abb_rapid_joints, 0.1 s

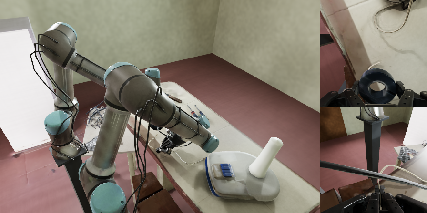R joints 84 -66 114 -98 -65 27, 386 -64 22, -52 49 -70, 68 73 0, 4. L joints 56 -79 116 -130 -105 81, 455 42 99, -11 -24 -97, 91 -42 0, 73. Camera -110 -687 914, 51 62 -60, 78 -63 0
T_ROB_R: MoveAbsJ [83.6,-66.0,113.6,-98.2,-64.8,27.4], vmax, fine, tool0;
T_ROB_R: g_MoveTo 4.0;
T_ROB_L: MoveAbsJ [55.8,-78.9,116.2,-129.7,-104.7,80.7], vmax, fine, tool0;
T_ROB_L: g_MoveTo 73.3;

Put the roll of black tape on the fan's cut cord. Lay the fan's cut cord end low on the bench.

T_ROB_R: MoveAbsJ [81.9,-68.9,115.1,-98.4,-62.4,30.8], vmax, fine, tool0;
T_ROB_R: g_MoveTo 0.4;
T_ROB_L: MoveAbsJ [55.2,-78.4,117.2,-131.4,-104.7,79.9], vmax, fine, tool0;
T_ROB_L: g_MoveTo 33.3;
